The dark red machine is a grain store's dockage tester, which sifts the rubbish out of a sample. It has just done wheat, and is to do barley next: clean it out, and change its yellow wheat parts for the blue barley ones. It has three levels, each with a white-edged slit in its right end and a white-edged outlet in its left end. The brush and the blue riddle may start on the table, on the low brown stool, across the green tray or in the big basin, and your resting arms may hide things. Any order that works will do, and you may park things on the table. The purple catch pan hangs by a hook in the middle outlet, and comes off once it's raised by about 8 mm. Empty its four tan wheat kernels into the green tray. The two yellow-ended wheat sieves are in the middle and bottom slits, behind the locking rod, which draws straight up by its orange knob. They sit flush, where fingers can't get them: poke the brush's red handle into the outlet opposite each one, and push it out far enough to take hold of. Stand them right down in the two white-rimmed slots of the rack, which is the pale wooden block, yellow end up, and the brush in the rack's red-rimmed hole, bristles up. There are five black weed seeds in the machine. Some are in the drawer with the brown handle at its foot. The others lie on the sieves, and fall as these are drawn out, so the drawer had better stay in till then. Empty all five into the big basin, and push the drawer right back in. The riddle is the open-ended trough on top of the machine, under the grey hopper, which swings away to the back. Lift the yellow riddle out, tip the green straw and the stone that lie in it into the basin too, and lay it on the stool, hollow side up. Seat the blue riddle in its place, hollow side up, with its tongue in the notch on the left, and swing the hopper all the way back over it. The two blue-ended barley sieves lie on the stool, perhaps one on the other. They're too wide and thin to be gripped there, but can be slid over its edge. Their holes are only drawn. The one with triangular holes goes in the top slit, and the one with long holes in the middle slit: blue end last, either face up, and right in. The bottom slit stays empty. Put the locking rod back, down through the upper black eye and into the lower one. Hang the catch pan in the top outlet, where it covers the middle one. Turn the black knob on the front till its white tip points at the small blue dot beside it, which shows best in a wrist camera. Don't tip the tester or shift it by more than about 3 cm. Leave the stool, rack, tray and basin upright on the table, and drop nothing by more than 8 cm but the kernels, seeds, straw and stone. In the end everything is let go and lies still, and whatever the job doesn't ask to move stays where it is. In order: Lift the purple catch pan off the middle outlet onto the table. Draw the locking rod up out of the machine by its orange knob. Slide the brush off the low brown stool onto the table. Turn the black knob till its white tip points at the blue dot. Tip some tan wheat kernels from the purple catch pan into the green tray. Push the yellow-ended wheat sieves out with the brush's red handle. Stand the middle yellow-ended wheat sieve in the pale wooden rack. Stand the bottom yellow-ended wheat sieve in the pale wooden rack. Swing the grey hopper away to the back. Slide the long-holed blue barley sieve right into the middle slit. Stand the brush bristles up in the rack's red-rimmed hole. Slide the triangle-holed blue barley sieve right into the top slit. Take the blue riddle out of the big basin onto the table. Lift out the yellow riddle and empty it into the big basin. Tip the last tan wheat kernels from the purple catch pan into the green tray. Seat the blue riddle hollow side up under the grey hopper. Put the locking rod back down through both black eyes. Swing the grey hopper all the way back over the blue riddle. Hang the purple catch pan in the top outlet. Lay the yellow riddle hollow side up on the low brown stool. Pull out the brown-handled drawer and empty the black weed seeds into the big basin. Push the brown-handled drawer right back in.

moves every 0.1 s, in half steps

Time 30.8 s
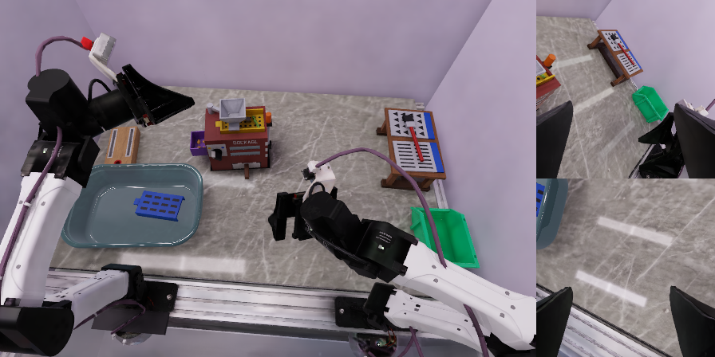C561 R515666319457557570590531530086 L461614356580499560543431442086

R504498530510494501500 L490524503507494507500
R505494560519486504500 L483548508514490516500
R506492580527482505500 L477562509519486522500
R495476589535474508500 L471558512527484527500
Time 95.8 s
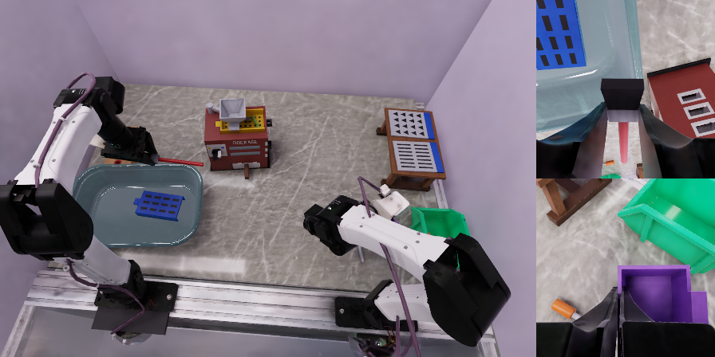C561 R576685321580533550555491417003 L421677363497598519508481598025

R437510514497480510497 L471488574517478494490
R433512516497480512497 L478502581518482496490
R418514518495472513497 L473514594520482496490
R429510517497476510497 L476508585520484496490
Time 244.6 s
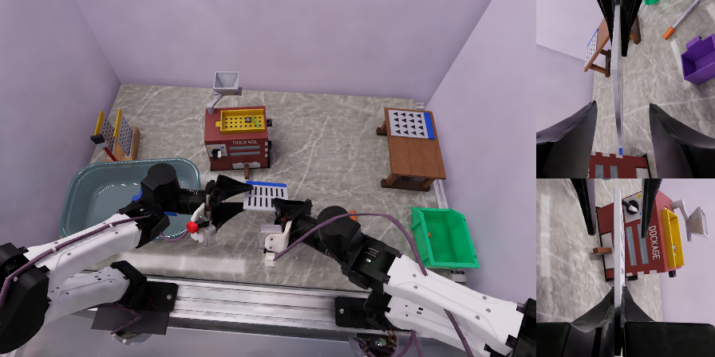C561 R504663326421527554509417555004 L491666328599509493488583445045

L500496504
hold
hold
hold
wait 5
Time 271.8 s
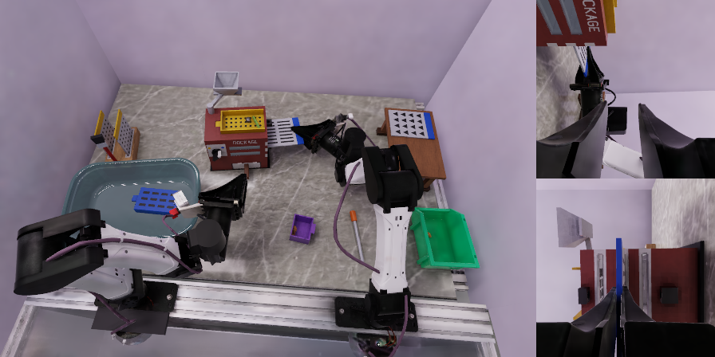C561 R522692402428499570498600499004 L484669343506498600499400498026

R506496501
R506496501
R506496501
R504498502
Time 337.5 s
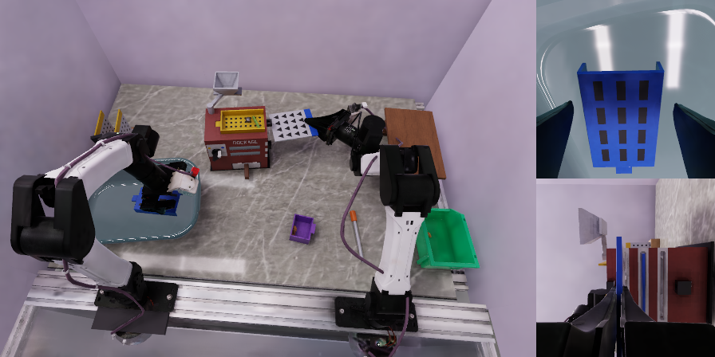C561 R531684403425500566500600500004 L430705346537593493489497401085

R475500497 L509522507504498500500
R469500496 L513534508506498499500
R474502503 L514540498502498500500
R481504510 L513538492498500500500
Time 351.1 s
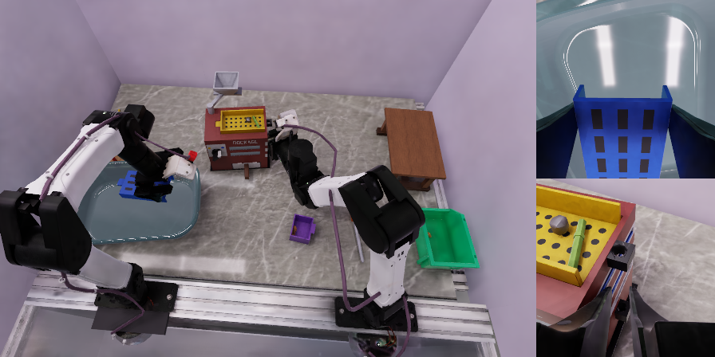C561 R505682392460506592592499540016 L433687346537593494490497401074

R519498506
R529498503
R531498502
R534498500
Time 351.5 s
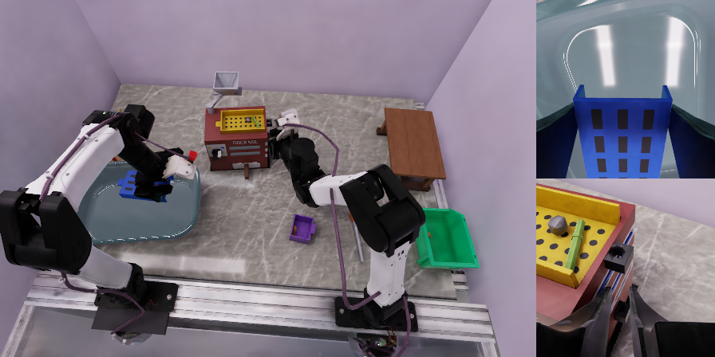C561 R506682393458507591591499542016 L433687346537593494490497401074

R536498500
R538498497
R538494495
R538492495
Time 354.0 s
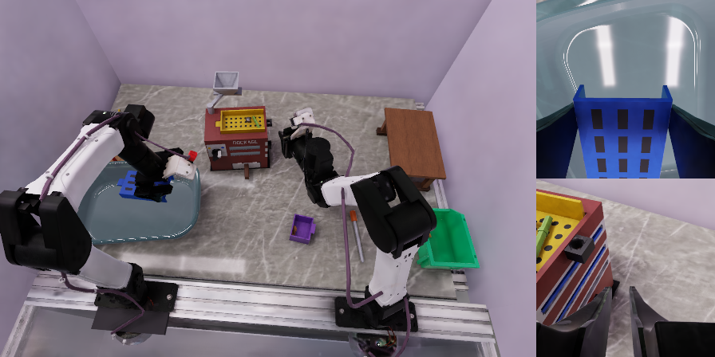C561 R514682393459505591591501541022 L433687346537593494490497401074

R508496479477496509540 L549464488516500482490
R511494474471496512540 L563454486519500478490
R518482470468496516531 L573438485527498473490
R520486465464496516526 L575430489530496468490
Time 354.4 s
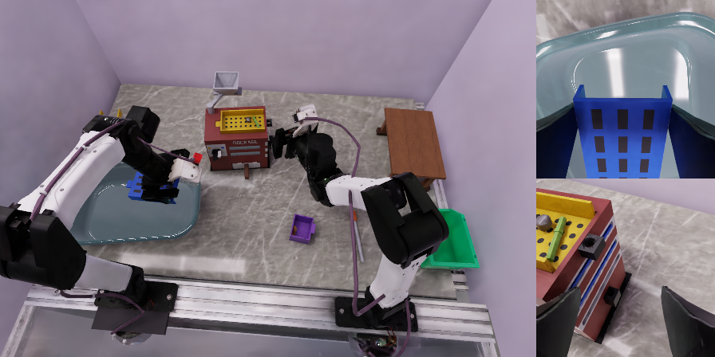C561 R514679390456512589590510543078 L441682342544590499488504401074

R522500467459496515514 L571438489527496471490
R520504463458494515500 L573438491526496469490
R518506462456494515500 L578436495528496466490
R516500466459494515500 L574440497526496469490
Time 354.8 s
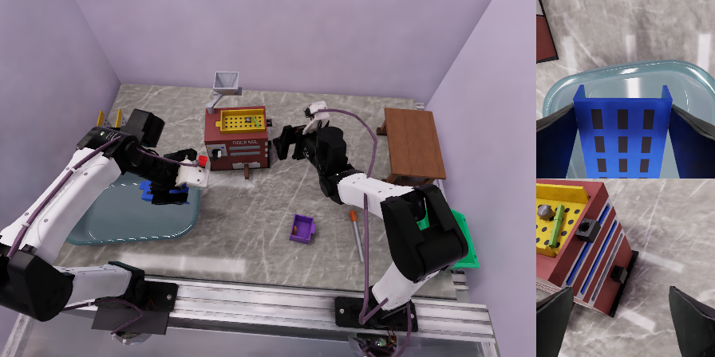C561 R518679385453525585588525541085 L452675339555583508489516402074

R514490466460494517500 L578434497530496466490
R514480468460494519500 L581430500532494464490
R511476471464494518500 L573436503530494466490
R512474466464492518500 L577432505532494464490
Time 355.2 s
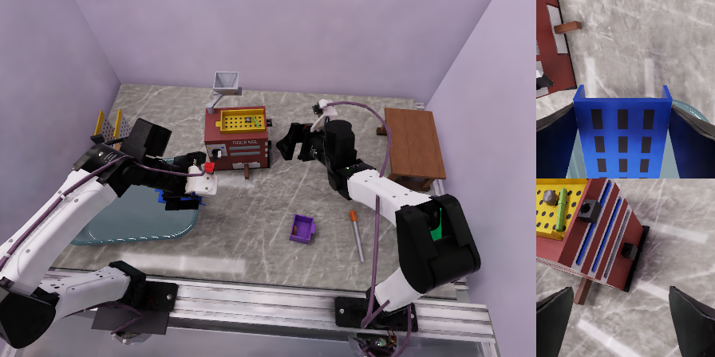C561 R520678380449535578584539538085 L462669335565574515491527404074

R512474462462492519500 L582428508534492462490
R512478466464494516500 L574434509532492464490
R512476464462494519500 L576428511536490463490
R513474460460492519500 L577424517540488461490
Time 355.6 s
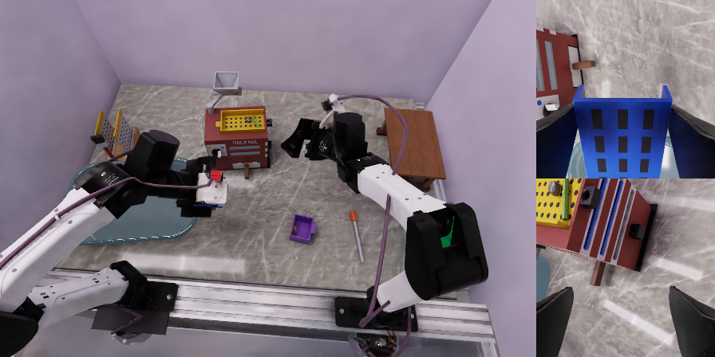C561 R522677376445544571580552531085 L473664331575563520494536407074

R512476462464492518500 L569428520538488465490
R511474458462492519500 L573424519540486461490
R511472454460490521500 L576416525541484457490
R509472461466492518500 L567420524539484459490
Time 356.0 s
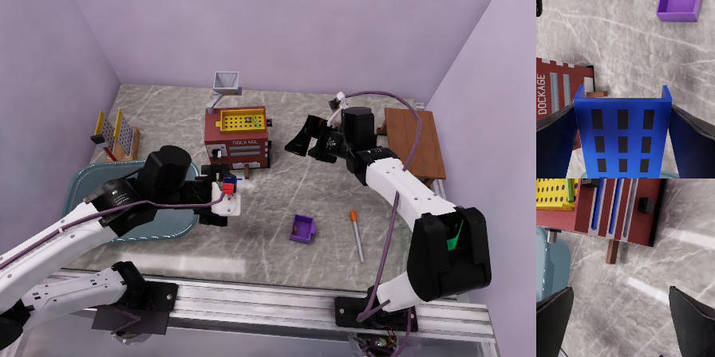C561 R524675371439550561574563523085 L484662328581552525497546411074

R509470457464492518500 L575412519541484455490
R510470452460492521500 L577404523542482451490
R509470459466492518500 L567408522539484453490
R507468455464490520500 L571404520538484449490
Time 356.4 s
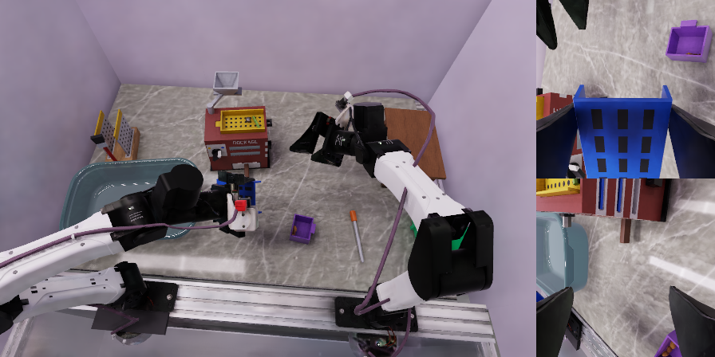C561 R526672367433554552568572513085 L495658325588538529503556418074

R502470451460490521500 L575404523540482447490
R503476457464492518500 L565412522534484452490
R499476456460490521500 L570408514536486449490
R496482452454490522500 L570396514538484445490
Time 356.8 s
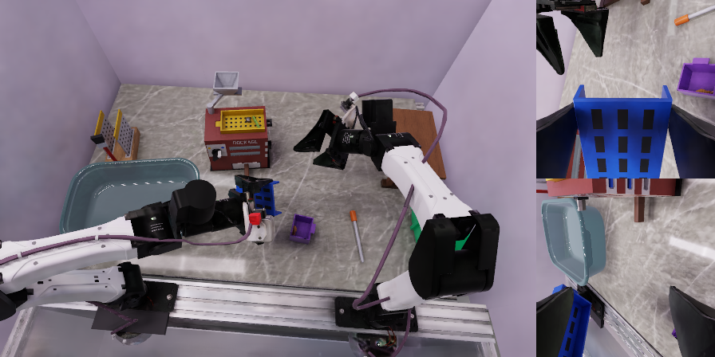C561 R527668362428555543562578504085 L506656324591524533510564424074

R495486458458490519500 L558396515536484447490
R491486457454490522500 L538408516529486456490
R488488451449490524500 L509414525522484465490
R481482446443490527500 L495416527518484470490
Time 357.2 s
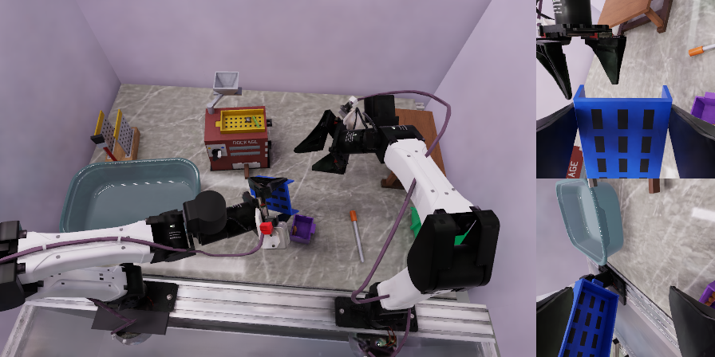C561 R526666357422555531555583492085 L513652323593512535518568429074

R477478444439490529500 L493428525517486474490
R473474443437490530500 L493436523515488478490
R469472441435490530500 L492440521514488480490
R467468442435488532500 L492448517512490482490
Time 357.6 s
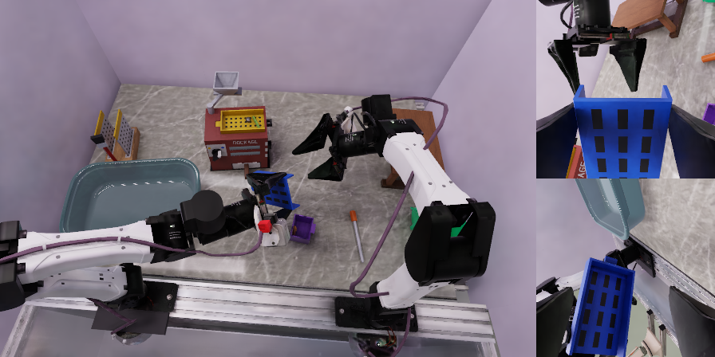C561 R523663350415551516546585473085 L513649324592507538523569432074

R465466440435488532500 L493456511508492485490
R470472453449490526500 L497464506507496487490
R473472457453492524500 L498474502503498492490
R475470463454492524500 L498482500
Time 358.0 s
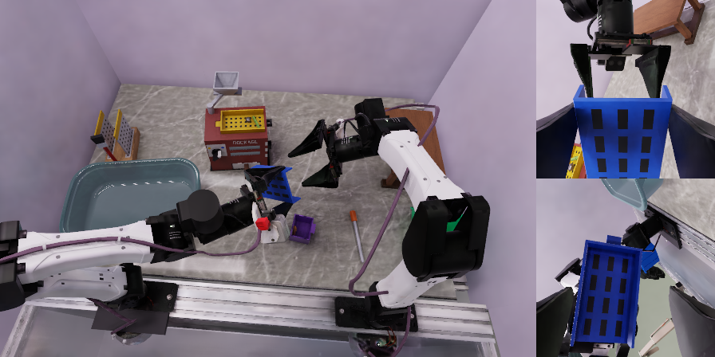C561 R519661344410544504539582458085 L512645326591501541529570435074

R477472462454492524500 L498490498
R482478470462492519500 L500492498
R485480474466494516500 L500494498
R485480476468494516500
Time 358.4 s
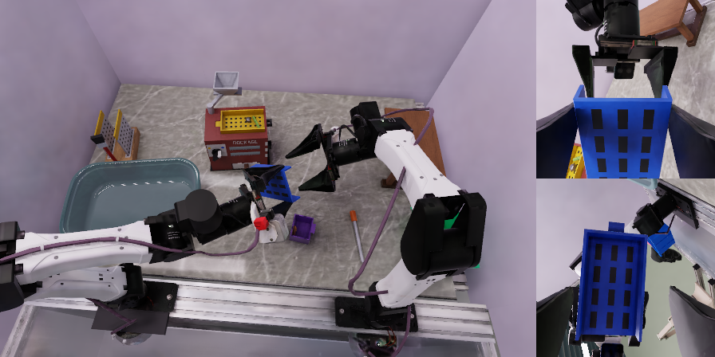C561 R517659341408539497535579449085 L512644326591500541529570435074

R483480476468494516500
R483480476466494518500
R485482476466494516500
R487486477466496516500
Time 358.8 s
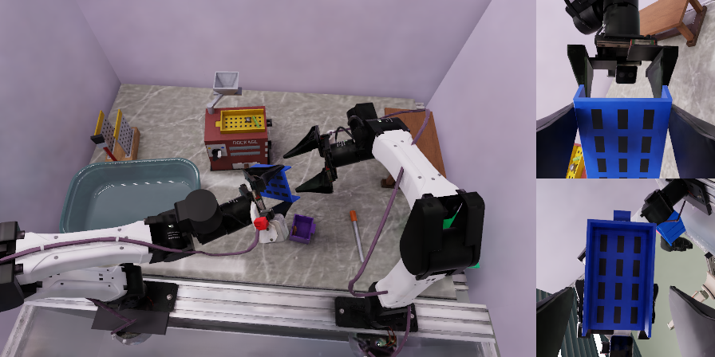C561 R515656339406534493532576444085 L512644326591500541529570435074

R490490481471496512500
R492494485475496511500
R495498489479498509500
R497498488479498509500
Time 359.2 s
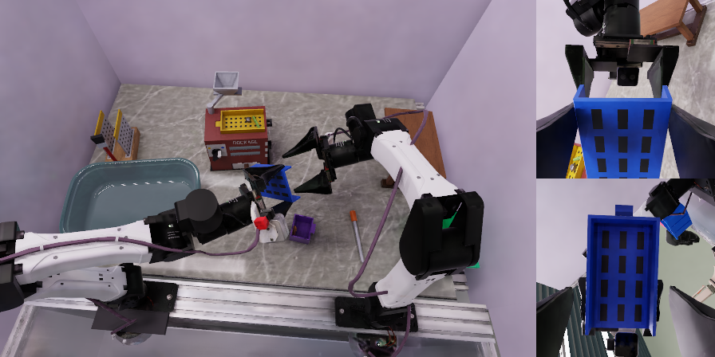C561 R514656338406532492531575441085 L512644326591500541529570435074

R497500488479498507500
R497500490483496506500
R497500490485498506500
R497502494486498504500
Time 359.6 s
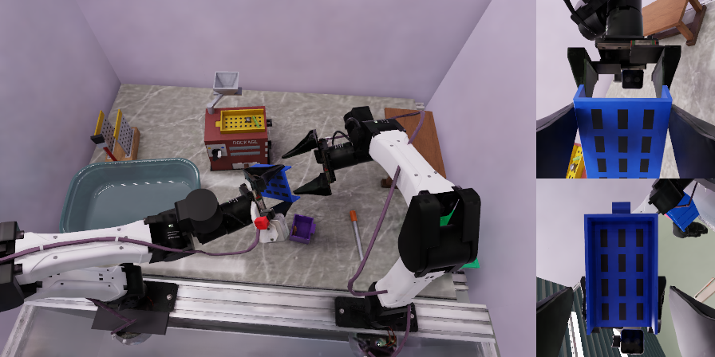C561 R514656337405530489530571437085 L512644326591500541529570435074

R499498494494498503500
R500496498
hold
hold
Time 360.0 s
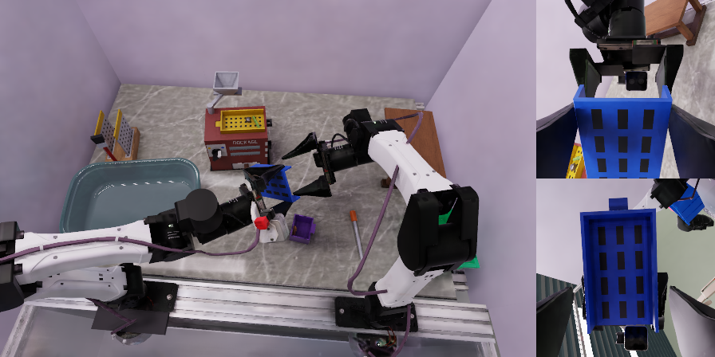C561 R514656336405528487529569434085 L512644326591500541529570435074

R500498502506500499500
R500498502506500499500
R500498504
hold
R500498502
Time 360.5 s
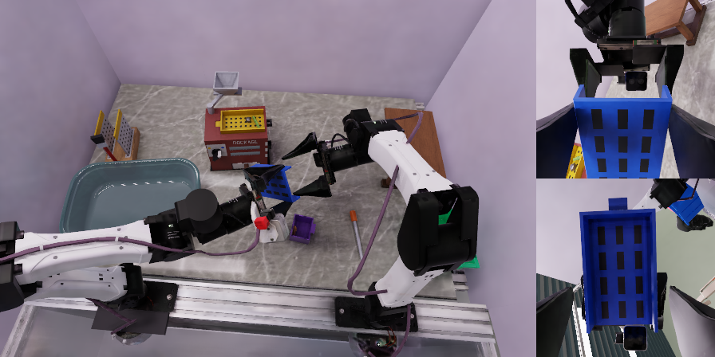C561 R514656336405528487529569434085 L512644326591500541529570435074

hold
R485498510506500501500
R470500518509502505500
R462506505506498503500
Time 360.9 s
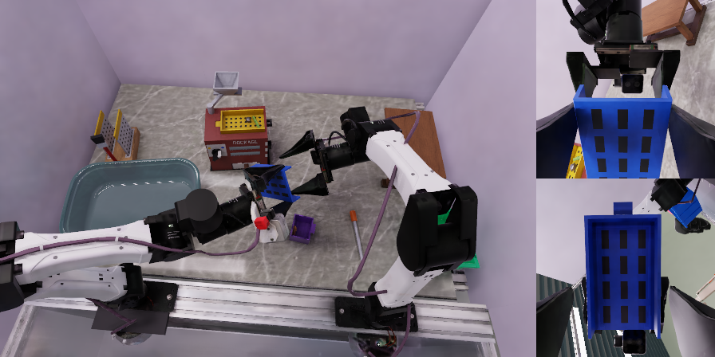C561 R512656337405528488529572437085 L512644326591500541529570435074

R461512491500496502500
R476510485
R490504487
R499498494
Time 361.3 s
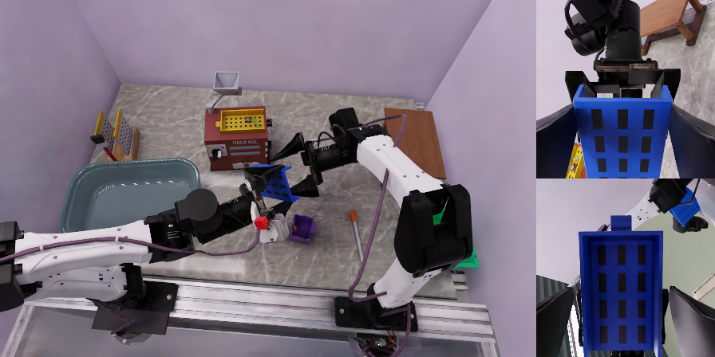C561 R507658337405527485530572438085 L512644326591500541529570435074

R503496494
R505496491
R494498497500504500500
R486498502500506502500
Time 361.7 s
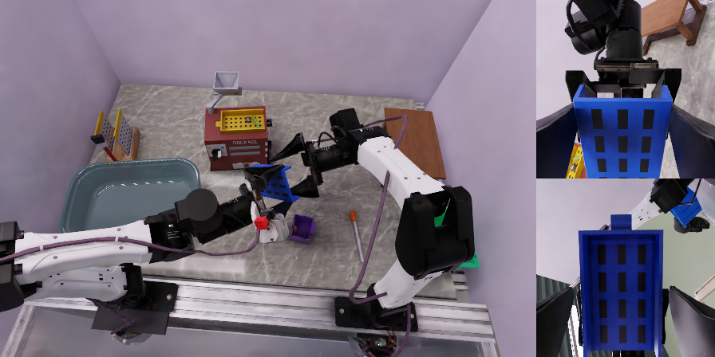C561 R507658336405527486529572437085 L512644326591500541529570435074

R483498506
R479502507
R479504507
R482506502
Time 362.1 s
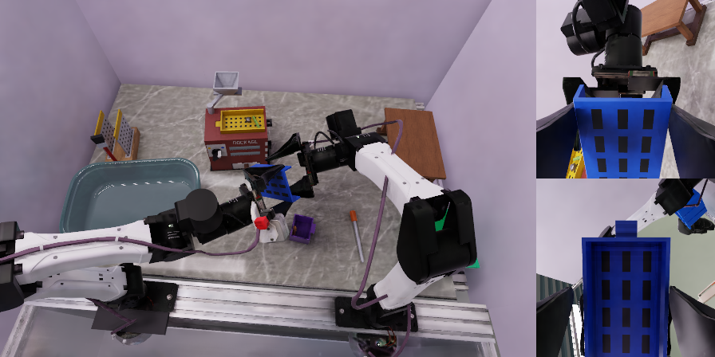C561 R504658337404525487528572436085 L512644326591500541529570435074

R484506498
R487506495502500496500
R487508492
R489510493
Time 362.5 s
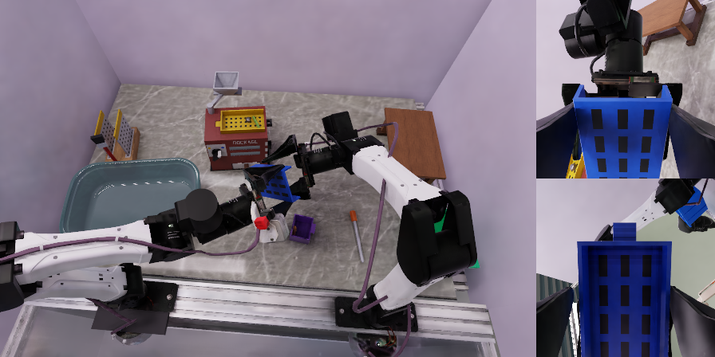C561 R502658335404525485528572436085 L512644326591500541529570435074

R492510497
R496510500
R498508502
R498508502
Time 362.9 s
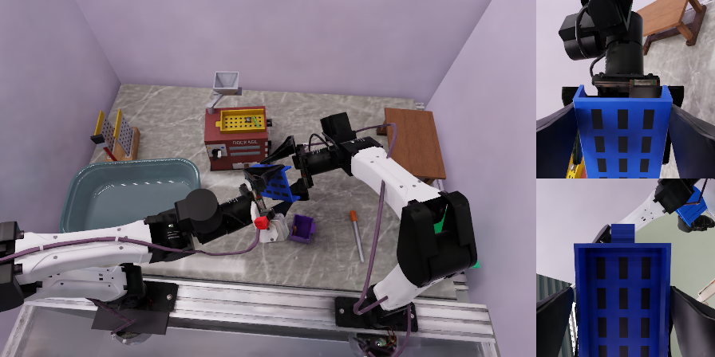C561 R502658335404525485528572436085 L512644326591500541529570435074

R498508502
R498506502
R498506500
R498504500
